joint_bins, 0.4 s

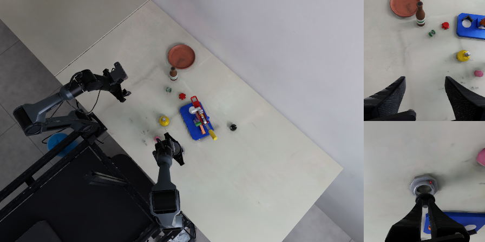R joints 52 102 -54 -18 43 -100, 236 -83 59, 25 -6 -97, 27 96 0, 9. L joints -6 60 -48 -4 57 7, 237 262 223, 46 -10 -88, -21 -98 0, 65. Camera 105 -255 1337, 18 20 -96, 73 -68 0

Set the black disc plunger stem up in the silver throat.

128 130 129 127 125 130 0 128 128 128 128 128 128 165
